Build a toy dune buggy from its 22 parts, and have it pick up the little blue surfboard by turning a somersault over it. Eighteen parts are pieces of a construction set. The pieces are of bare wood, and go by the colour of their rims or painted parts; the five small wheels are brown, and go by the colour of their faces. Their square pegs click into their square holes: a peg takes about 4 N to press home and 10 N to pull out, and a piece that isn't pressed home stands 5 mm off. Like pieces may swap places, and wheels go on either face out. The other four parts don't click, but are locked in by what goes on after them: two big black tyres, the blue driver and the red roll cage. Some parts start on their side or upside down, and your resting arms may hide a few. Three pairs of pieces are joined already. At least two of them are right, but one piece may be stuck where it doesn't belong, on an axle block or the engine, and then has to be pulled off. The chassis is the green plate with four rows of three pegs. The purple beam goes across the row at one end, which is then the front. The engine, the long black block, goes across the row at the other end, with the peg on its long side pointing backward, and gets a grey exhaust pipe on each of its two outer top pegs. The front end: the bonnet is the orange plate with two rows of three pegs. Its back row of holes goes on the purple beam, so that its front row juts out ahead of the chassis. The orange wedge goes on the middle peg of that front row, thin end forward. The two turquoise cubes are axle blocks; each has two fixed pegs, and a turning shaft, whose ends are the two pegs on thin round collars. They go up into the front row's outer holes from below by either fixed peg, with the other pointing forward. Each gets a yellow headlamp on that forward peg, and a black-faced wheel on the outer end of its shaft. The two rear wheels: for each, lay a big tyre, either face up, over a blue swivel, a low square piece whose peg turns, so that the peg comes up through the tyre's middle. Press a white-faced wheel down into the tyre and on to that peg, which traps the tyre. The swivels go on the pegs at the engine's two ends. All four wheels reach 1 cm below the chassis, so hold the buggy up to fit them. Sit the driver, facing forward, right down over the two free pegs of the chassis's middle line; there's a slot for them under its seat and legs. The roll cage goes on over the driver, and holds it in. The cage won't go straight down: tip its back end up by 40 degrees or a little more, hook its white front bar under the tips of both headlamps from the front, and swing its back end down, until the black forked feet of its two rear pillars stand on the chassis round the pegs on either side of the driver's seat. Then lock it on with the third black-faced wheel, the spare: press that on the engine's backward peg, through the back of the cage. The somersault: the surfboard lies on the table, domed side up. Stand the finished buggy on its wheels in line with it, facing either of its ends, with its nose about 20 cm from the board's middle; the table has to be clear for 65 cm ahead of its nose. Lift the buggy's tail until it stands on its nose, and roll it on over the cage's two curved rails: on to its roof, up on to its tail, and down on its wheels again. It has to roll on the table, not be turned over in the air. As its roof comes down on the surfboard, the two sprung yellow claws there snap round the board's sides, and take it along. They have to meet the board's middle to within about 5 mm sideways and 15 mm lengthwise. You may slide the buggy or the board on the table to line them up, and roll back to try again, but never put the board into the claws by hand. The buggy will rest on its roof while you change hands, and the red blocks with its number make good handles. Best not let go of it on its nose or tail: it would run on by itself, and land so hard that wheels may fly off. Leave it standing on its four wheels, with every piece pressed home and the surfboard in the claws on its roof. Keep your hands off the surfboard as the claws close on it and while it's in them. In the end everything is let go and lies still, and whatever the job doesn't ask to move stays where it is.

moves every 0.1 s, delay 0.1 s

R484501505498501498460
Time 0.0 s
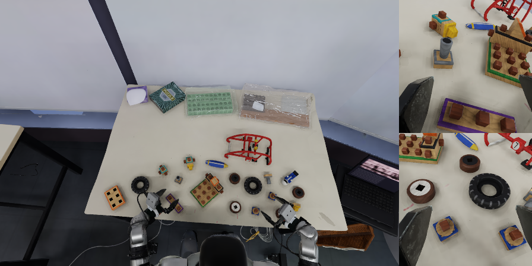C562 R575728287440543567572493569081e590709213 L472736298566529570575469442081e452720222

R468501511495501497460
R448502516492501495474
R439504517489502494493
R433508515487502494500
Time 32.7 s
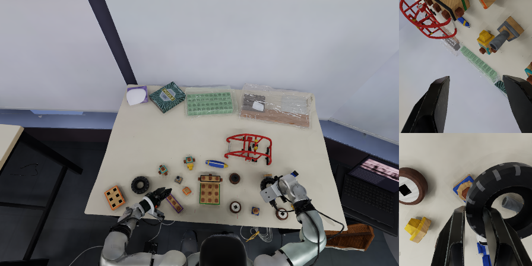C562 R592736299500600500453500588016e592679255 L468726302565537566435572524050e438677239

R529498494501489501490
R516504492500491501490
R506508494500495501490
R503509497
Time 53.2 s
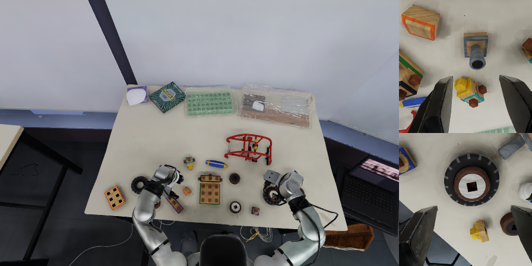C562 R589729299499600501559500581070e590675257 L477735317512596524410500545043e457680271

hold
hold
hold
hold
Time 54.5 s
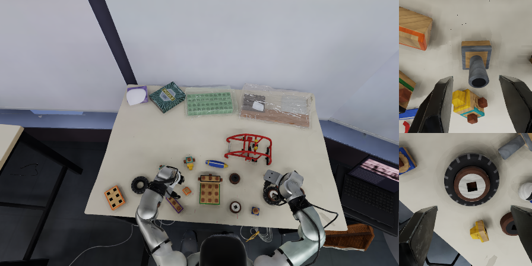C562 R589729300499600501559500581070e590675257 L477743318510596524409499543043e459684272

L500511500
L500510499
L500509499
L501506499
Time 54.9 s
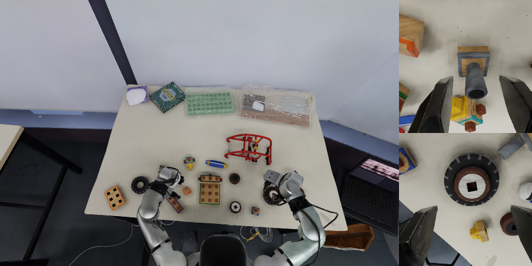C562 R589729300499600501559500581070e590675257 L476746319509596525409498542043e460685272

L501504498
L501503497
L502503497
L502502497
L501502497
L501502498
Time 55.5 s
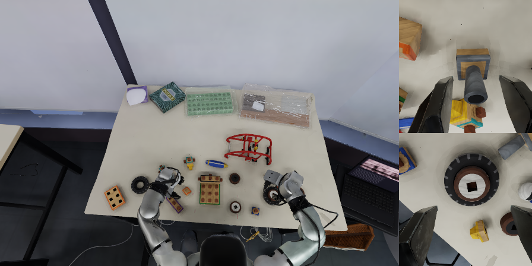C562 R589729300499600501559500581070e590675257 L476747319509597525409498542043e460686273

hold
hold
hold
hold
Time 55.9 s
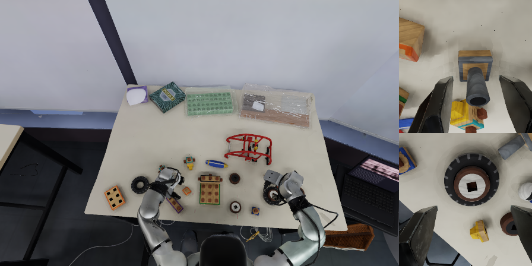C562 R589729300499600501559500581070e590675257 L477747318510597524409499542043e460686272

L500500500500500500463
L500500500500500500463
L500500500500500500477
L500500500500500500490
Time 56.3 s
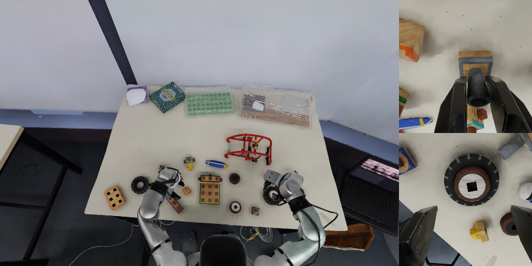C562 R589729300499600501559500581070e590675257 L477747318510597524409499542017e460686272

L500500500500500500490
L500500500500500500490
L500483500
L500467500500498500490
L519459500500490500490
L540462500500483499490
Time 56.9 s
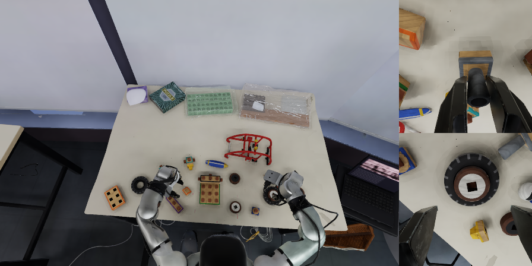C562 R589729300499600501559500581070e590675257 L476741319508596525408498540017e460683273

L558469498499480497490
L564471499499479497490
L558477499499481497490
L547483498498483499490
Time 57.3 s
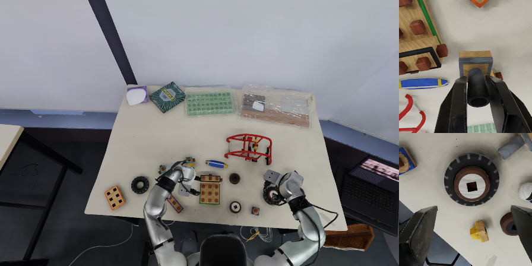C562 R589729300499600501559500581070e590675257 L497730319503596527401499516017e467682276

L532492498499488500490
L525498499500491500490
L512503500500494500490
L507506500
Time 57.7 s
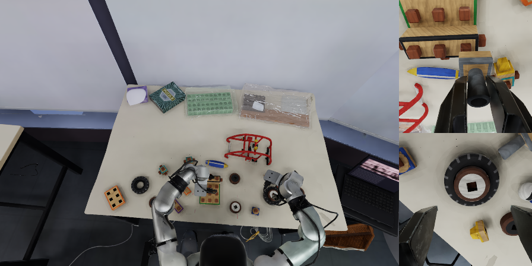C562 R589729300499600501559500581070e590675257 L506729318500596526400499503017e473682278

L501505499
L501502500
hold
L502499500
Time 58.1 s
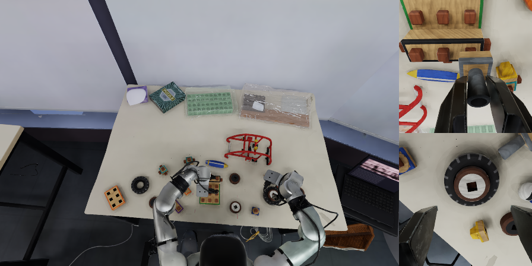C562 R589729300499600501559500581071e590675257 L506731318500597525400499502017e474683278

L502499500
L502499500
L502499500
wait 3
L501500500502500500490
L502502499503501501490
L502504499
L500504500
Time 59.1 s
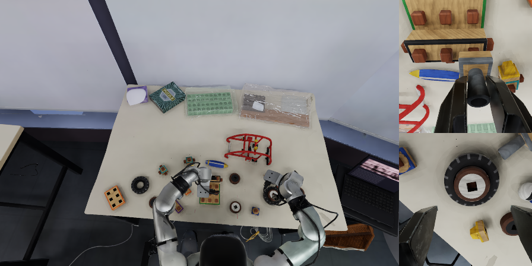C562 R589729300499600501559500581071e590675257 L507731318500596528400498504017e473683278

L498503500
L499502500
L500502499
L499502500
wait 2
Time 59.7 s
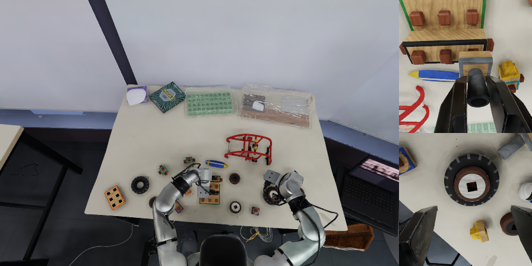C562 R589729300499600501559500581071e590675257 L507731318499596528400498504017e473683278

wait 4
L500501499
L500502499499499499490
L500502500
L500502500
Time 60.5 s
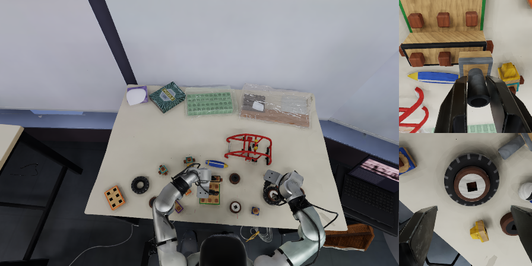C562 R589729300499600501559500581071e590675257 L507732317499596527400498503017e473684278

L501502500
L501503500
L501503500
L501503500
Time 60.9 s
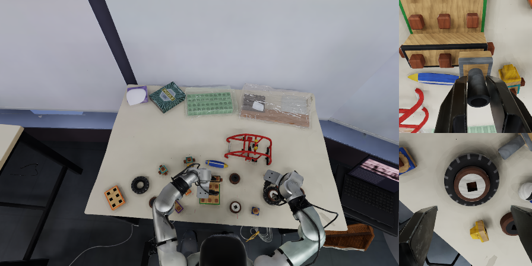C562 R589729300499600501559500581071e590675257 L507733318500596527400499503017e473684278

L501504499
L501505499
L501504500
L501502500
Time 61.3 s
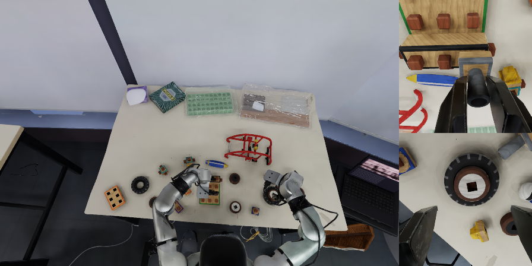C562 R589729300499600501559500581071e590675257 L507734317500596527400499503017e473685278

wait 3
L501504499
L500508498
L500508499
L499507498499501501490
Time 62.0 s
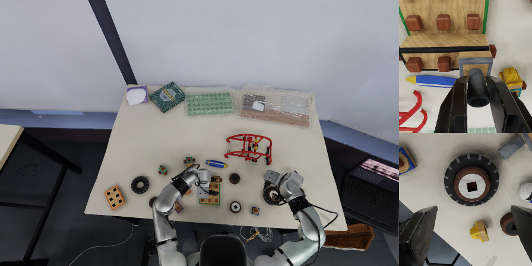C562 R589729300499600501559500581071e590675257 L507735318500596528400499503017e473685278

L498506497
L498507496497501502490
L498508495497501502490
L498508495497500502490
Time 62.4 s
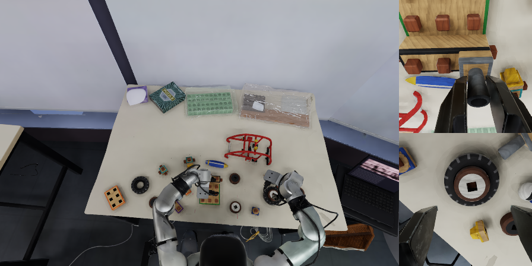C562 R589729300499600501559500581071e590675257 L507735318500596528400499503017e473685278

L497508495
L498504498499500501490
L499500500500500500490
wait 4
L499501500500499500519
L499501500500499500519
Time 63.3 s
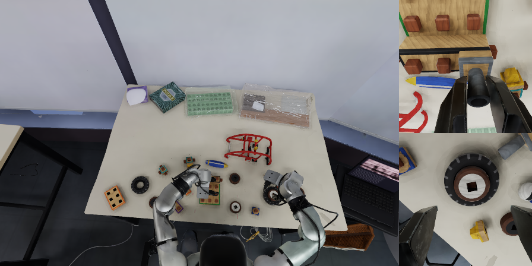C562 R589729300499600501559500581071e590675257 L507736318500596528400499503021e473685278

L499500500500499500514
L501498501
hold
hold
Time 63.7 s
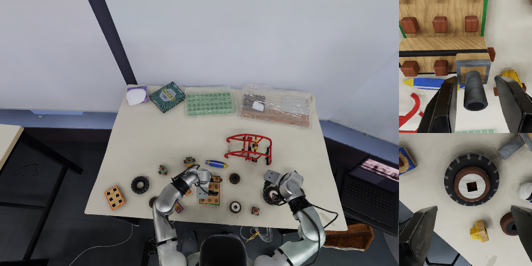C562 R589729300499600501559500581071e590675257 L506736318499596527400499502035e473684278

hold
L501482498500502500500
L501465495499504501500
L488469479494516502500
L474484465490525503500
L460500454488532504500
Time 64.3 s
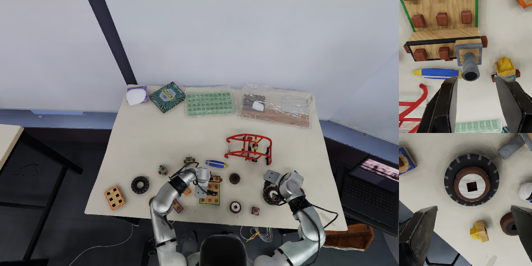C562 R589729300499600501559500581071e590675257 L501726314501597524401497515035e468681276

L458508448488535504500
L457513446487536504500
L456513446488536504500
L463512456490531504500
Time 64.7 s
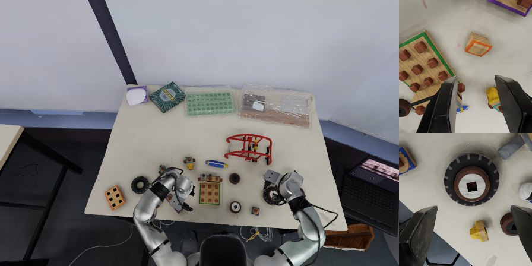C562 R589729300499600501559500581071e590675257 L487729299502599511412496547035e457680270

L469511465492526503500
L478514480495518504500
L483521487496511505500
L494515493497505502500
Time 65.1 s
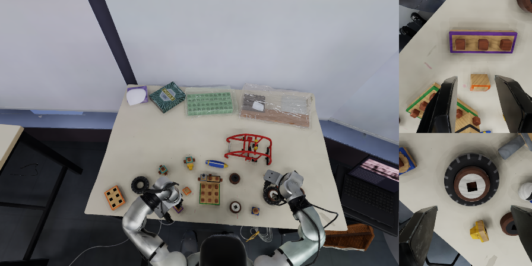C562 R589729300499600501559500581071e590675257 L477733288501600503429499571035e450678265

L497506498
L500502499
L500502498
L499503497
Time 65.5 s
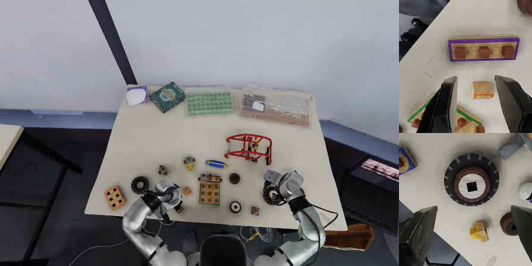C562 R589729300499600501559500581071e590675257 L477735288501600502431499573035e450679264

L499503497
L500502498
hold
hold
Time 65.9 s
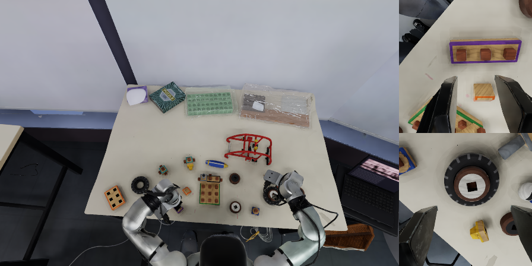C562 R589729300499600501559500581071e590675257 L477735287501600501431500573035e450679264

L500500499500500500519
L500500499500500500519
L499500500500500500510
hold
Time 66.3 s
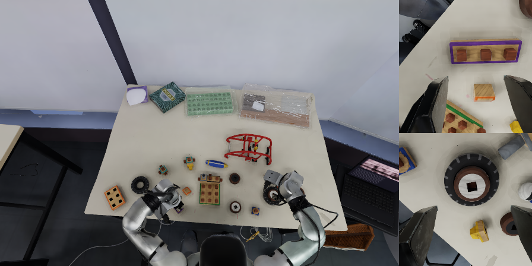C562 R589729300499600501559500581071e590675257 L476735287501600501431500573052e450679264

hold
hold
L499509499
L498517498500499501500
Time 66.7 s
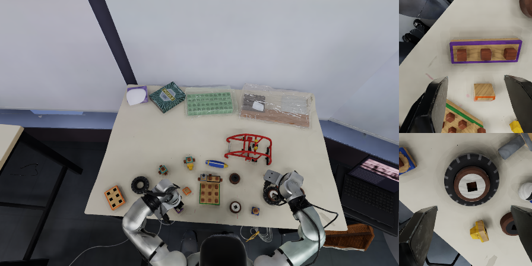C562 R589729300499600501559500581071e590675257 L476736287501600501431500573053e450680264

L499521499
L500518501
L498516502e502499502
L499510502e502494502
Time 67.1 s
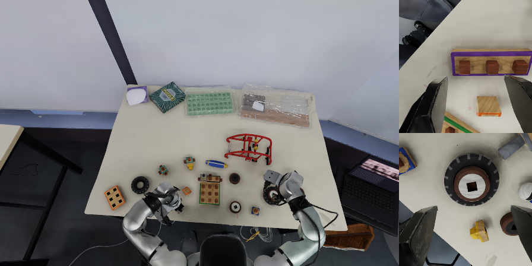C562 R589729300499600501559500581071e590675257 L476743286500600501431499572053e449682264

L500509500
L499511498
L499510500
L500510500
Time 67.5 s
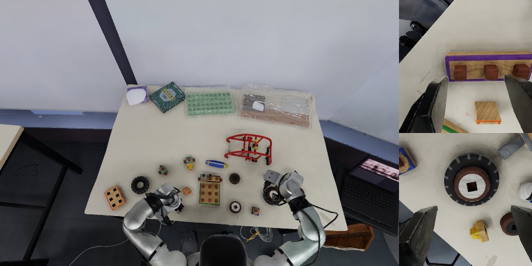C562 R589729300499600501559500581071e590675257 L476745287500600501431499572053e450682264

L501509500e503498503
L501508500e503497503
L500506499
L500504498
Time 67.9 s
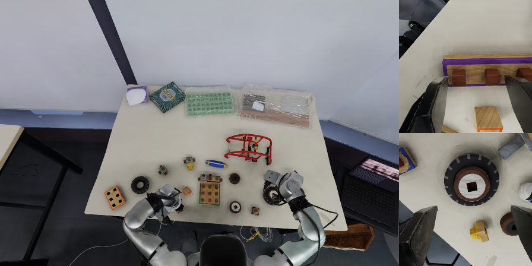C562 R589729300499600501559500581071e590675257 L476748287500600502431499572053e450682265

hold
hold
hold
L501500500499500500478
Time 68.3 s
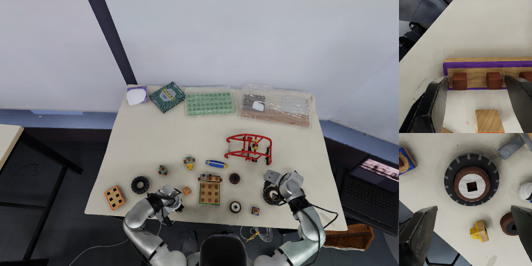C562 R589729300499600501559500581071e590675257 L476748287500600501431499572053e450682265

L500500500499500500478
L500500500500500500487
L500500500500500500487
L500500500500500500487
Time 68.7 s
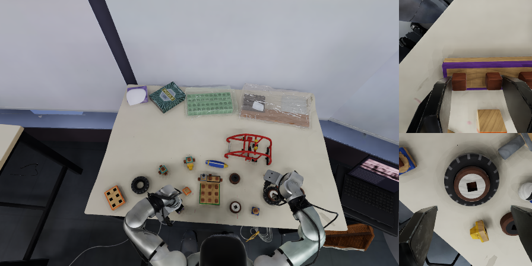C562 R589729300499600501559500581071e590675257 L476748286500600501431499573045e450681265

L499484500500498501490
L500467500500497501490
L518462502500486500490
L537469504499476499490
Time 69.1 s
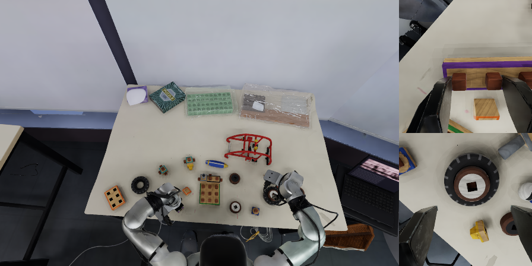C562 R589729300499600501559500581071e590675257 L477739288498600504428496570045e453677266

L555485504497467498490
L560496505496464499490
L562502506497463500490
L562501510499464500490
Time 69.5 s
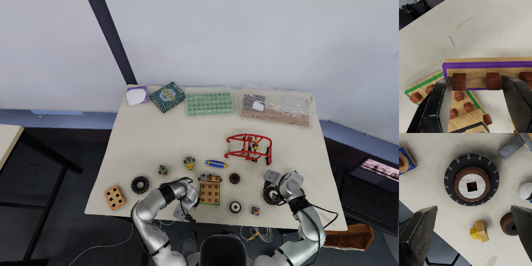C562 R589729300499600501559500581071e590675257 L499736289499600501409499541045e464672273

L553500510500468500490
L544499511500472500490
L529501509500480500490
L521503507501485500490
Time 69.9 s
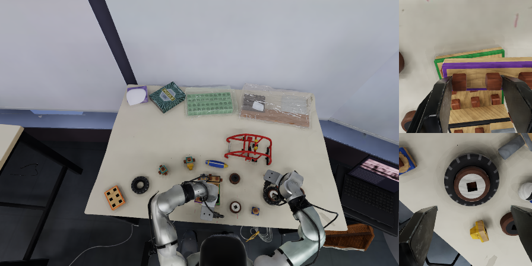C562 R589729300499600501559500581071e590675257 L516737291499600500401499511045e475673277

L509505505501492500490
L504507502500496500490e502510502
L500504502
L501500503
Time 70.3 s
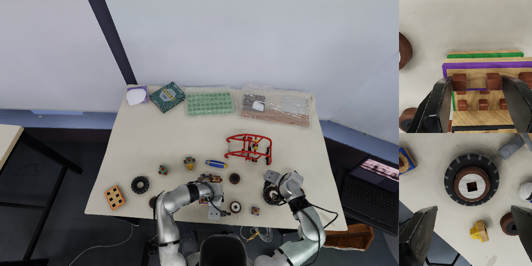C562 R589729300499600501559500581071e590675257 L518740291499600499400500504045e478675278

L500497504
L500498502
L500498501
L500498501
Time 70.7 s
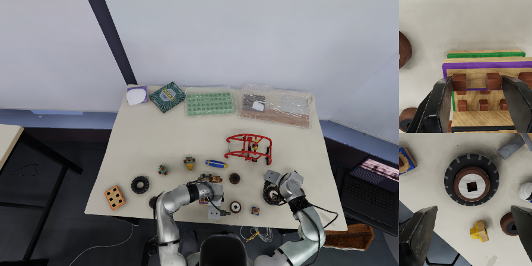C562 R589729300499600501559500581071e590675257 L518740291500600499400500504045e478676278

hold
hold
hold
hold
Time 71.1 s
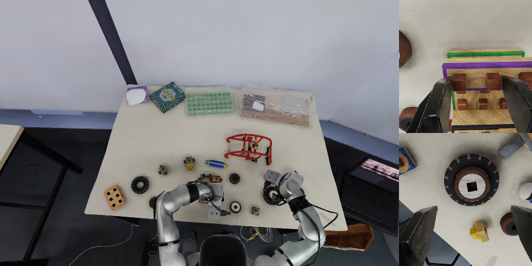C562 R589729300499600501559500581071e590675257 L518740292499600500400499504045e478676278

L500501501501499500490
L501503502502499501490
L501504502
L500504501
L499503499
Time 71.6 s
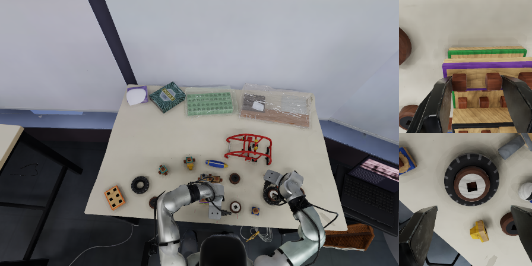C562 R589729300499600501559500581071e590675257 L518740292498600502400498503045e479676279

L499502499
L500502499
L500502499
L500502500
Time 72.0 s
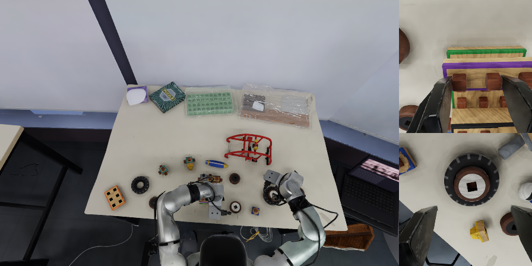C562 R589729300499600501559500581071e590675257 L518740292498600502400498503045e479676279

hold
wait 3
L501501500
L501501499
L501502499
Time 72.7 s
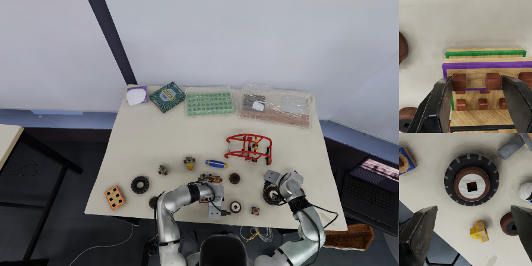C562 R589729300499600501559500581071e590675257 L518741292498600501400498503045e479676279

L500502499
L500503499
L500503499
L500503499
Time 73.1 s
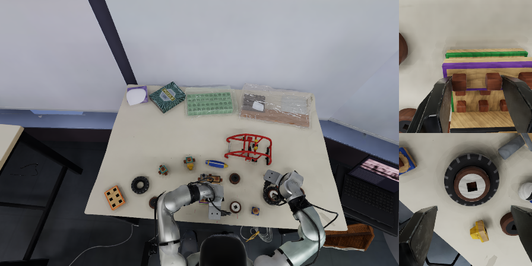C562 R589729300499600501559500581071e590675257 L518742292498600502400498503045e479677279

L500504499
L500504499
L500504499
L500502500
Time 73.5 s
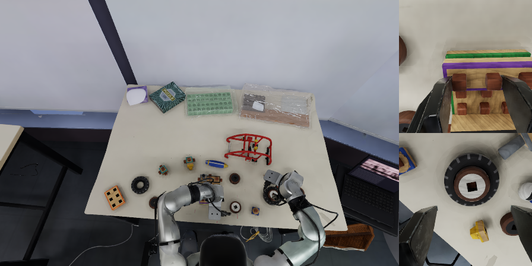C562 R589729300499600501559500581071e590675257 L518743292498600502400498503045e479677279

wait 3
L499506499
L499510498499500500490
L499511496498500501490
L498511495
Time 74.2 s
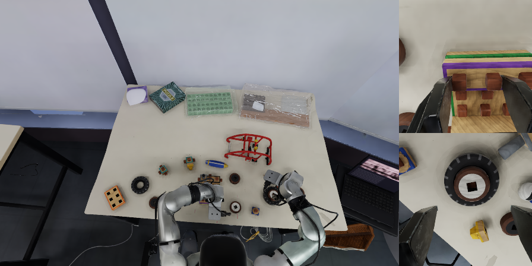C562 R589729300499600501559500581071e590675257 L518744292498600502400498503045e479678279

L497511493497500501490
L497511492496500501490
L497511493496500501490
L497510493497500500490
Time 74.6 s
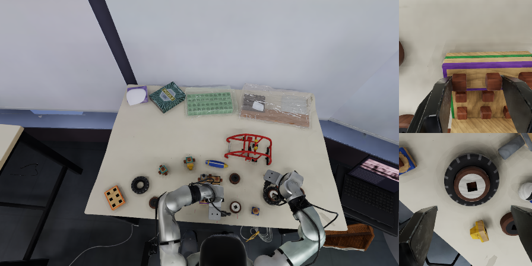C562 R589729300499600501559500581071e590675257 L518744292498600501400498503045e479678279

L499505497499499500490
L501500501501499499490
hold
hold
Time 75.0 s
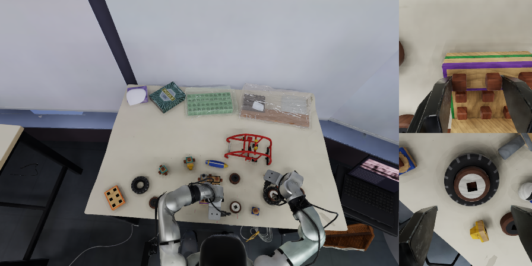C562 R589729300499600501559500581071e590675257 L518744292498600501400498503045e479678279

hold
hold
R500501502502492498472 L500501500500500500514
R500502504503483496472 L500501499500500500514
R500503506504473493484 L500483499500500500511
